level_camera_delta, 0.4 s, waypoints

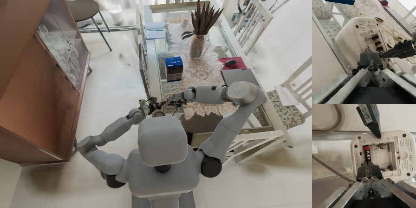R 100 1094 678, -33 89 31, -11 -36 92, 4. L 47 1086 694, 70 38 61, 71 -47 -53, 0. Camera 1143, -2 85 53, 100 3 0

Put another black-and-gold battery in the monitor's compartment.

R503484496500503500501 L501499500500500500500
